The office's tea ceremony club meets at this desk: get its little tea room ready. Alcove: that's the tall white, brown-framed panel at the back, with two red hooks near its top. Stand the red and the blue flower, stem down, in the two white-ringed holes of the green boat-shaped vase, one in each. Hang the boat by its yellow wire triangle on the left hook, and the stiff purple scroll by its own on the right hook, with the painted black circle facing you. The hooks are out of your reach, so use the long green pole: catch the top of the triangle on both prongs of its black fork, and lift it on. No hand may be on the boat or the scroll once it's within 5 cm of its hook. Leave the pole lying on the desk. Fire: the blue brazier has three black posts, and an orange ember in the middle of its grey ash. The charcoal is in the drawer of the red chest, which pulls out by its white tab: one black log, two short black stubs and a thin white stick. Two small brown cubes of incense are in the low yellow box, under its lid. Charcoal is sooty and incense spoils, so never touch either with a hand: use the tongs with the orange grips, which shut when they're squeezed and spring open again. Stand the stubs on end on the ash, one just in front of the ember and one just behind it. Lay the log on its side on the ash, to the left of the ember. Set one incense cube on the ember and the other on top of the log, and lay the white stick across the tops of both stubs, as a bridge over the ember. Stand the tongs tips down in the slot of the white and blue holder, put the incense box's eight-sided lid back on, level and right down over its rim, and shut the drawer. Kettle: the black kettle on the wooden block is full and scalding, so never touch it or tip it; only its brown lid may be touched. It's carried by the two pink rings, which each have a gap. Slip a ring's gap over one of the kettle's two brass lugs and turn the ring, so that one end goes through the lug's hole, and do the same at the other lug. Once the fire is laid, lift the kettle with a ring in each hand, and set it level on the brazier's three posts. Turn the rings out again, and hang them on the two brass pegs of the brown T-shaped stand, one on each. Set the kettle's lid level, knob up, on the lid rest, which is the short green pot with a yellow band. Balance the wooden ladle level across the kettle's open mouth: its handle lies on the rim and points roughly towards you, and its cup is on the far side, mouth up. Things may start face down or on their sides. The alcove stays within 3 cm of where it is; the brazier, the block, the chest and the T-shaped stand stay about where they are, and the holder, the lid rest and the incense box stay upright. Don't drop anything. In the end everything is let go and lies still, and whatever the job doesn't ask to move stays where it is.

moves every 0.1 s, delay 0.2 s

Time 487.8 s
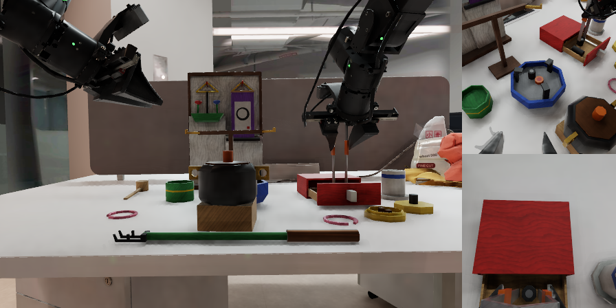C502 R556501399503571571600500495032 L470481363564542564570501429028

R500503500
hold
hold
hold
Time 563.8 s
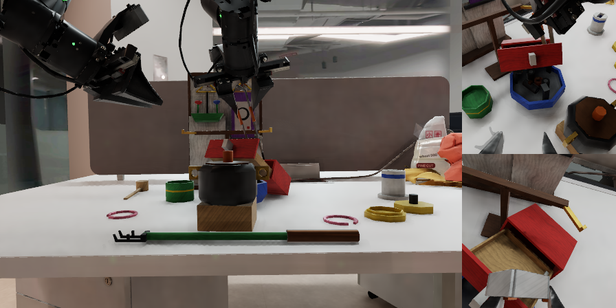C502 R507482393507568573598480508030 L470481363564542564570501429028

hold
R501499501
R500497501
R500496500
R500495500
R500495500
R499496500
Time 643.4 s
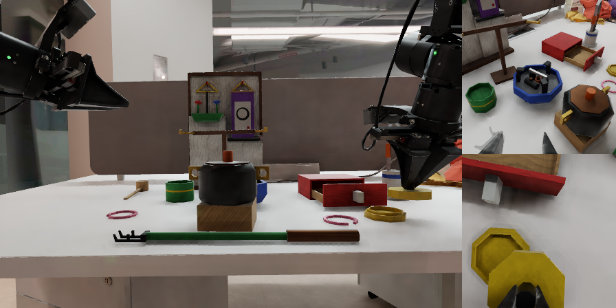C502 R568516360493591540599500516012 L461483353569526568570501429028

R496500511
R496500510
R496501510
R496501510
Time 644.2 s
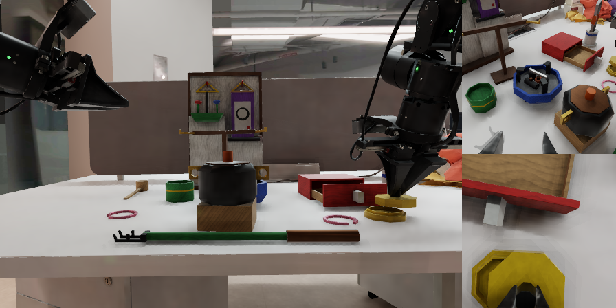C502 R565519364493591540599500516013 L461483353569526568570501429028

R499497503
R500499502
hold
hold
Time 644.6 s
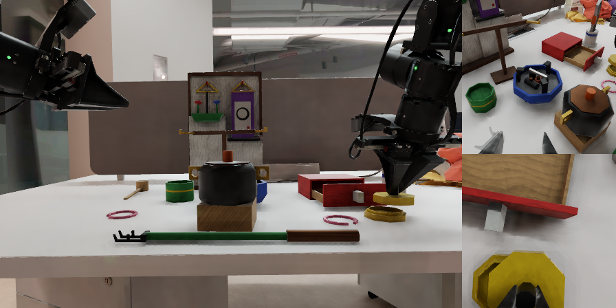C502 R565518365493591541599500516013 L461483353569526568570501429028

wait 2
R495501497
R490502494
R491502494
R493500495
R494500496
R494501495
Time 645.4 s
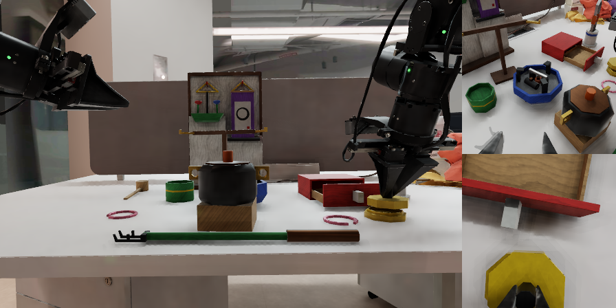C502 R562519364493591541599500516013 L461483353569526568570501429028

R495501496
R498502498
R500504499
R500505499
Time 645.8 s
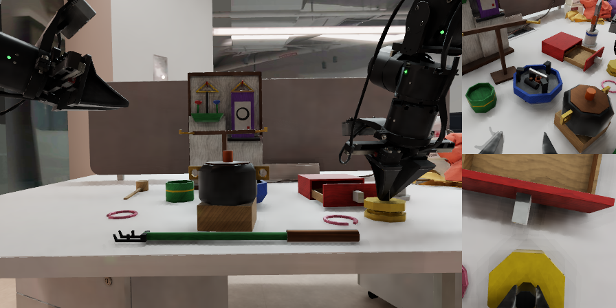C502 R560520363493591541599500516013 L461483353569526568570501429028

R500506498
R500505498
R500503499
R500502499
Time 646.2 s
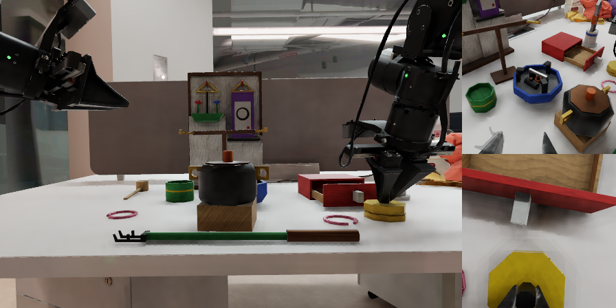C502 R560521363493590542599500516013 L461483353569526568570501429028

R500502499
hold
hold
R500501499
R500501499
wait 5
R500501499500501500521
R500501499500500500521
R500500499500500500515
hold
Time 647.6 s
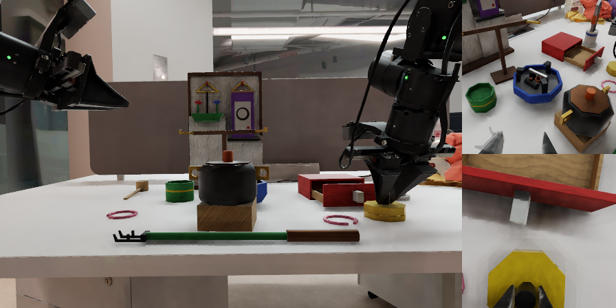C502 R560522363494591542599500516023 L461483353569526568570501429028

hold
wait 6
R500490498501500500500 L507503513499497500500
R500480496502501500500 L514506526498493500500
R500474495503501500500 L517506534498490501500
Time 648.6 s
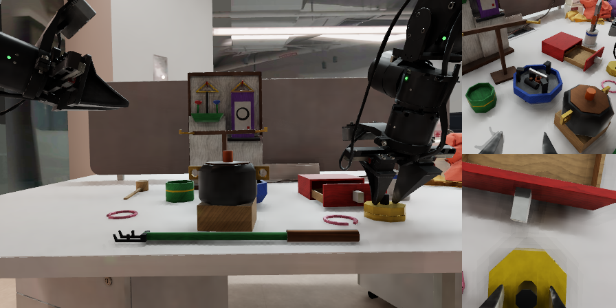C502 R560522362494591542599500516032 L461483354568526568570501429028

R500484496 L510502524499493500500
R498492503506503501478 L510503523499493500500
R496496508509504502478 L514505529499492500500
R494494514513505502488 L517506533499490501500
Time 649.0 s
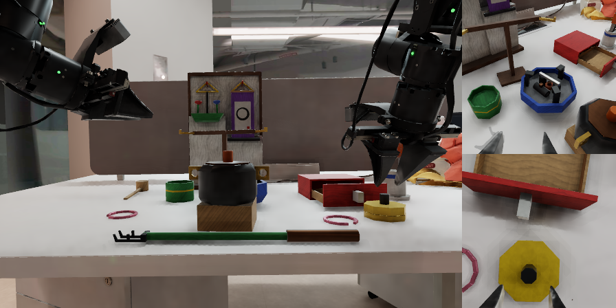C502 R560515361494589545599499515027 L467486363562530573576500435028

R496493512510504501500 L510503523499493501500
R497497510508503501500 L510503523499493500500
R498500509507503501500 L514506528498492500500
R497503509508503501500 L518509532497491501500
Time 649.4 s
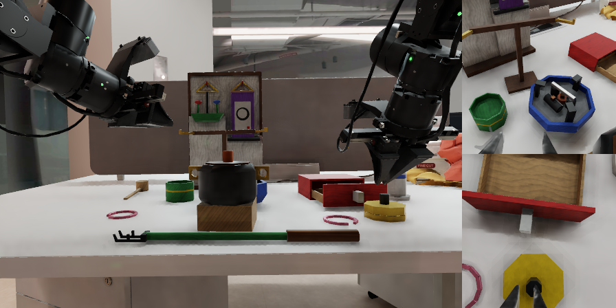C502 R559514363495584555599499510010 L472488373555532578582500442028

R497501508506502501500 L510505521498493501500
R498502507504501501491 L509506521498492501500
R498503506504501500491 L513507528498491501500
R498505505504502500500 L517509532497491501500
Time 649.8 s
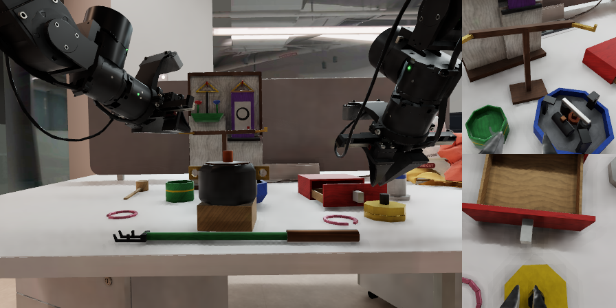C502 R558515365496580560600499508005 L478491383547534581587500450028

R499502504503501500500 L510507520497494501500
R499502505503501501500 L510507520497493501500
R499503505503501501500 L514507527497491501500
R499504505503502501500 L517510531497490501500
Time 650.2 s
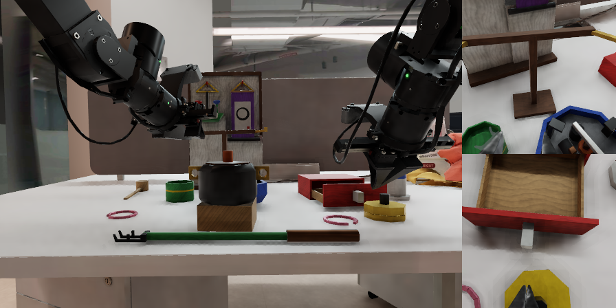C502 R557516366496578563600499507000 L483494393539537584591500458028

R499502504503501500500 L510508519497493501500
R499502504503501500500 L509507519497493501500
R499503504 L513506527498492501500
R499504504503501500500 L517509531497491501500
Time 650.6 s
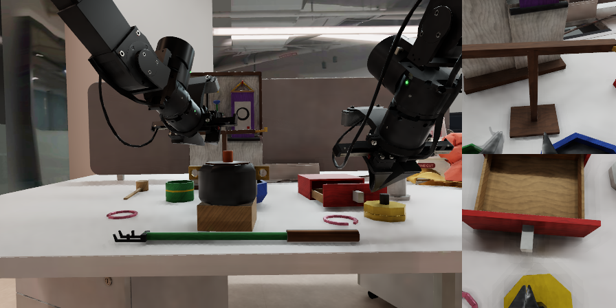C502 R557517367497576565600499506000 L489496403531540586594500466028

R499502504 L510509518497494501500
R499503504 L502506505498496501500
R499504505503501501500 L498500501
R498505504503501501500 L499498501
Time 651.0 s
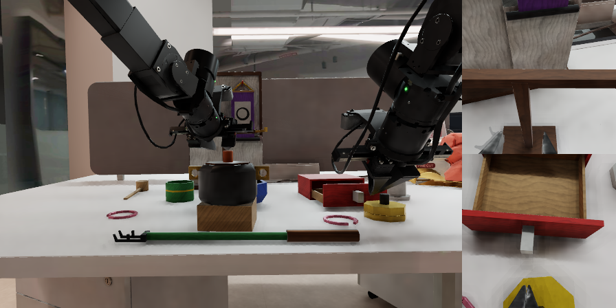C502 R557519367497575566600499505000 L494499412524542588596501474028

R498505505503502501500
R499506506503502500500
R499508506503502500500
R500507510
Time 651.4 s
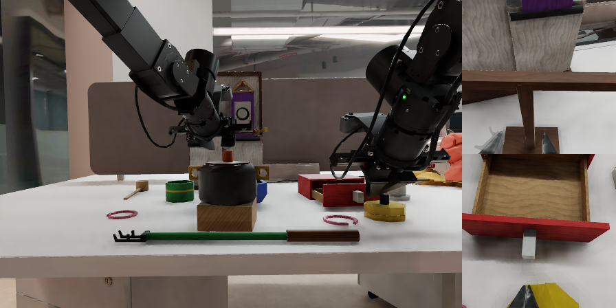C502 R556520369497572569600500504000 L494499412522542588597501475028

R501506514
R501505521
R501503528
R500500533
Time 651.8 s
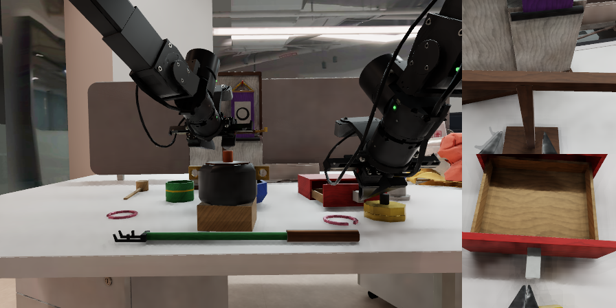C502 R556522373497571570600500504000 L494499412522542588597501476028

R499498533
R499499524
R499499521
R499499520
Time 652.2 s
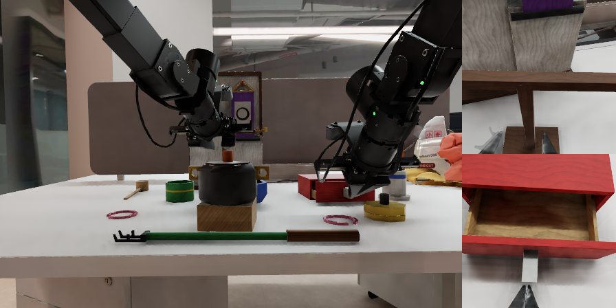C502 R556523384498572570600500503000 L494499412522542588597501476028

R499499515
R499499512
R499499512
R500499510
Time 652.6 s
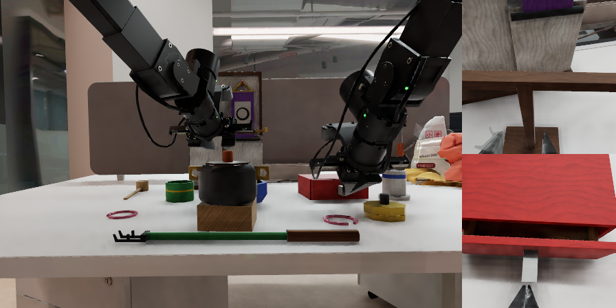C502 R555523390498572569600500503000 L494499412522542588597501476028

R499499508
R499499508
R498499509
R498498510
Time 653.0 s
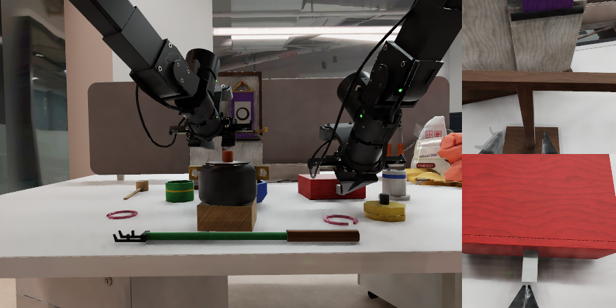C502 R555523392498572569600500503000 L494499412522542588597501476028

R498497511
R497496512
R498496510503499501500
R499495507503499501500
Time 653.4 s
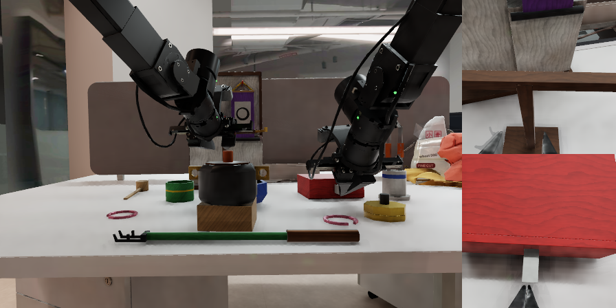C502 R555524394498573568600500503000 L494499412522542588597501476028

R498495506503499501500
R498495506503500501500
R498495506503500501500
R499495506503500500500
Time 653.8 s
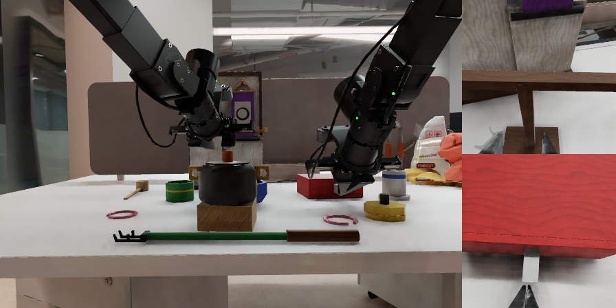C502 R555524395498573568600500503000 L494499412522542588597501476028

R499495506
R499496505
R500497503
R500498502
hold
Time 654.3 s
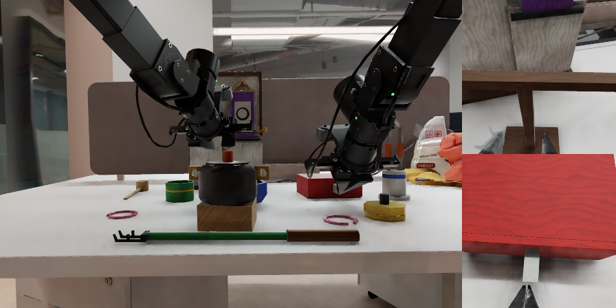C502 R555523396498572570600500503000 L494499412522542588597501476028

hold
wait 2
R501500493 L502503506
R501501487 L503506511
R501501485 L503508510
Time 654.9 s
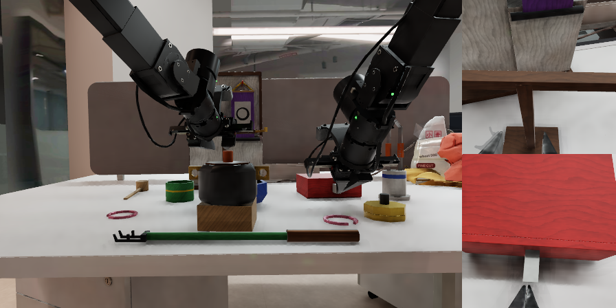C502 R555523396498571570600500503000 L494499413522542588597501476028

R499502489 L501507508
R499503493 L500504508
R499504494 L500503508
R499504494 L500503506
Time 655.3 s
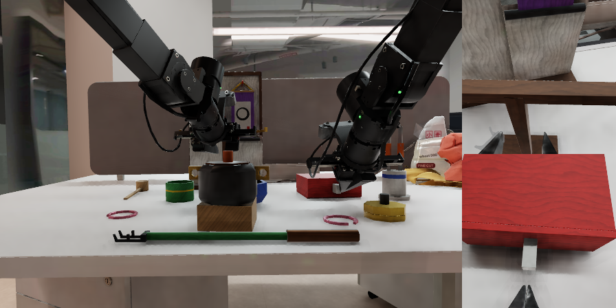C502 R555522394498570572600500503000 L495501416522542588597501476028

R499504494 L501503506
R499504493 L501503506
R500503494 L500503505
R500503496 L499502503
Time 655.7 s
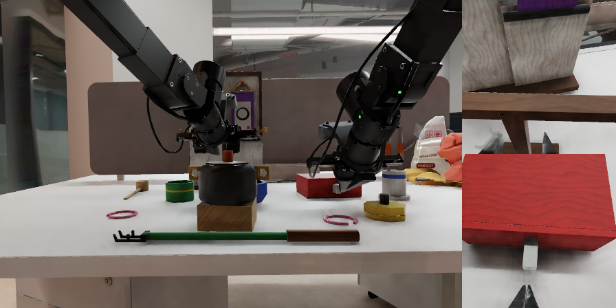C502 R555522394498570572600500503000 L496502419521542588597501476028

R500502498
hold
hold
L499500501500501500495
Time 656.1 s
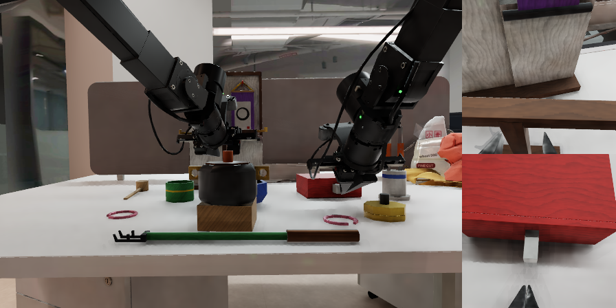C502 R555523393498571570600499503000 L496503420521542588597501476028

L499500501500501500495
L500500501500500500474
L500499500500500500476
L500500500500500501490
L500500500500500500491
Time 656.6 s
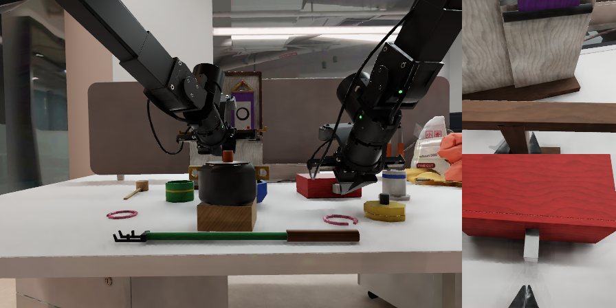C502 R555523392498571570600500503000 L496503420522542588597501476011

L500500500500500500491
L500500500500500500491
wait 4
L500499500
L500497500
L502497500500497500491
L504498501500495500491
L505497502501494500491
L505497502501494499491
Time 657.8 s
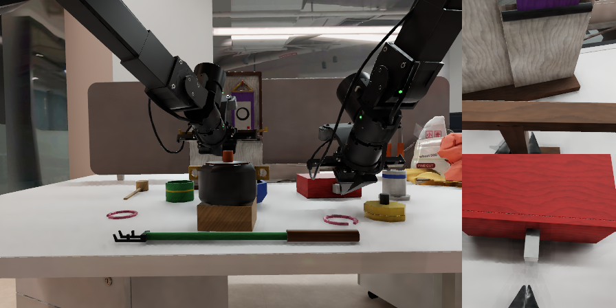C502 R555523392498571570600500503000 L496503420520543588597501477010

L505497502501494499491
L506497503501494499491
L505498502501495499491
L504499501500496499491
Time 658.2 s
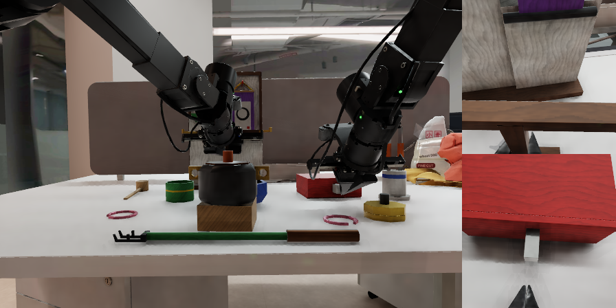C502 R555523392498571570600500503000 L498503421514543589599502484010

L503500501
L502501501
hold
hold
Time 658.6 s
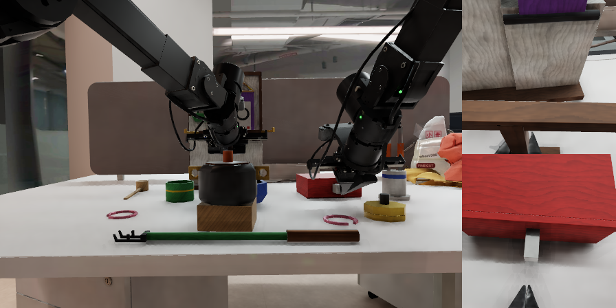C502 R555523392498571570600500503000 L499503421510543590599501488010

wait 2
L501500499501500500517
L501500499501500500517
L501500500500500500513
L500498501
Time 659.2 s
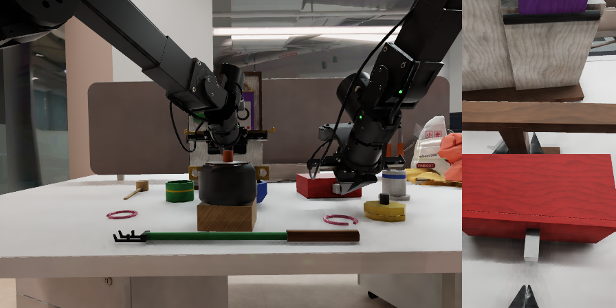C502 R555523392498571570600500503000 L499503421510542590599501489019

hold
hold
hold
hold
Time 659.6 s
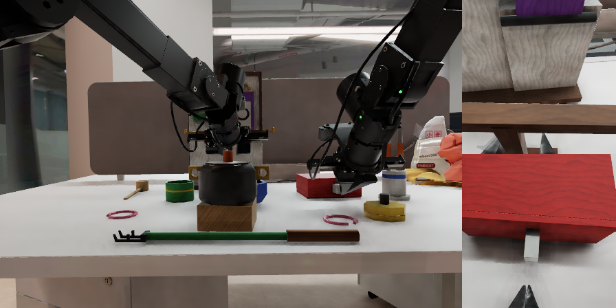C502 R555523392498571570600500503000 L500503421510542590599501489026

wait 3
R496495490493501501514 L498495488
R492491480485503501513 L497490477
R489490475481504502522 L492486471499494497505
R490494472480504501514 L489484471498488494505
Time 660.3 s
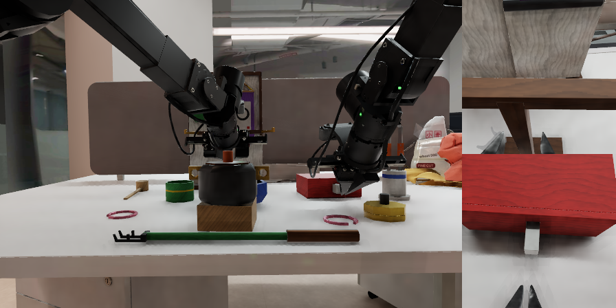C502 R554522390498575566600500502008 L498506418509545589599503489026

R492499470479504500520 L481494474495483493508
R492498470479504500514 L477505476492482494506
R491498470479505501520 L475508476491481494509
R491503468477505501514 L476507475491480493507
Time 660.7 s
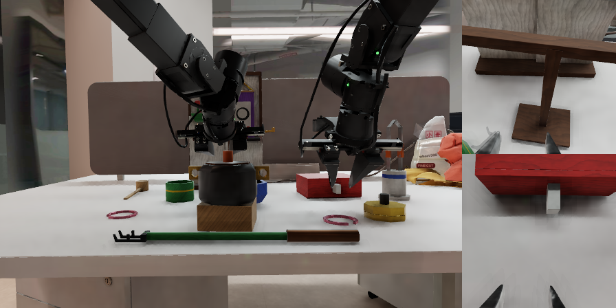C502 R550517382499588547600502497034 L493503408498549587600498504034

R490506467477504501515 L477507474492480493509
R490505467477504501509 L477508474492480494506
R491505468478504501506 L476508474491480494508
R491505467478504500500 L476507474491481494506
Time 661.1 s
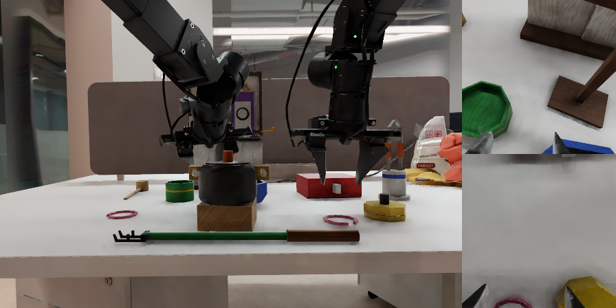C502 R546516372499597524600503491056 L484507399481560578596493529045

R491506467477504500500 L476505475492481495508
R490507467477504500500 L476504476492481495506
R495506477485503500500 L475505477492481496506
R499504487492501499500 L476507476492482496500
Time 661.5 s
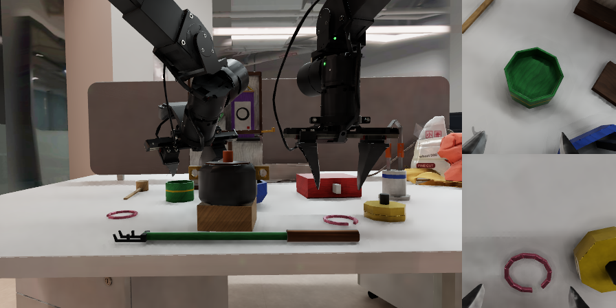C502 R542516362498600499599502486060 L476511390469570564586492551055

R500502495 L477510475491482496500
R500502496 L478512474491482495500
R501503496 L478511475491483495500
R501503496 L481510477491485496500
